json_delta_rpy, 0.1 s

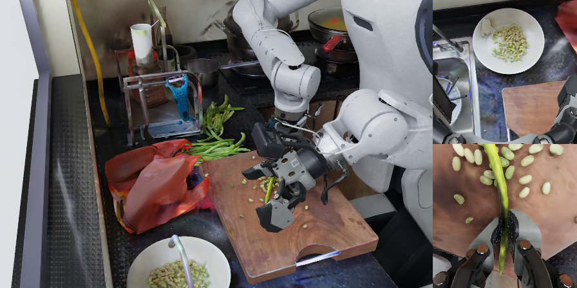R 250 -35 44, 8 7 -99, 61 -79 0, 7. L 458 251 218, 81 -10 -57, -13 -99 -1, 121. Camera 682 762 715, -25 -79 -56, -95 30 0

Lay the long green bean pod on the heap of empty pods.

{"right": {"position": {"x": -0.5, "y": -0.6, "z": 6.3}, "rotation": {"roll": 0.4, "pitch": -0.1, "yaw": 0.0}, "grip": 0.02}}
